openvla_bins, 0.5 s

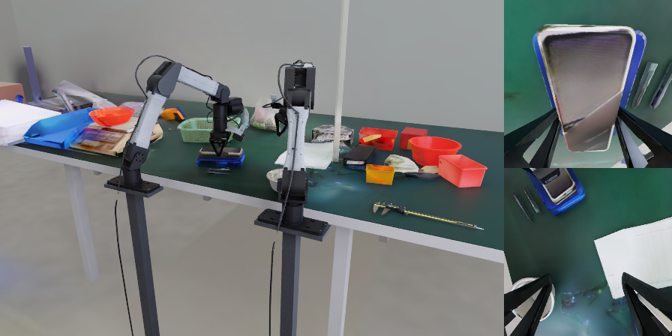R 134 -148 1500, -29 80 53, 61 -27 75, 97. L -130 -74 1609, -1 94 35, -13 35 -93, 73. Camera 559, -1 -93 -36

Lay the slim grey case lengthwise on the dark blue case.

128 128 128 128 128 128 255 128 129 128 128 129 128 255
